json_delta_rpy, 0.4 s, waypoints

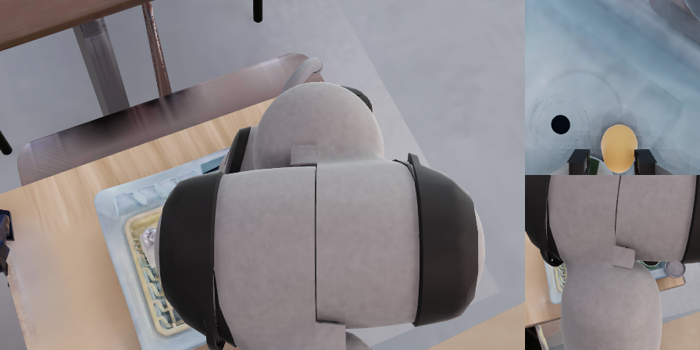R 395 -204 68, -2 1 -100, 57 -82 -2, 31. Camera 18 50 1107, 40 -16 -90, -38 -93 0

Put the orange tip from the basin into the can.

{"arm": {"position": {"x": 3.2, "y": -3.8, "z": -4.2}, "rotation": {"roll": -0.3, "pitch": -1.3, "yaw": 0.1}}}
